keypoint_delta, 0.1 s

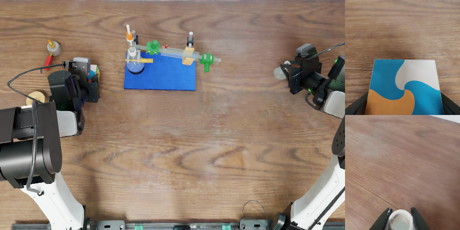R 355 852 455, -46 48 75, 86 2 51, 18. L -252 870 423, 7 56 83, 100 1 -9, 51. Camera 906, 1 95 32, 100 -1 0

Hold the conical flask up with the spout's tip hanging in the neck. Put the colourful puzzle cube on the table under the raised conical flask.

R490467504501495500468494485 L510473482457498505541499498
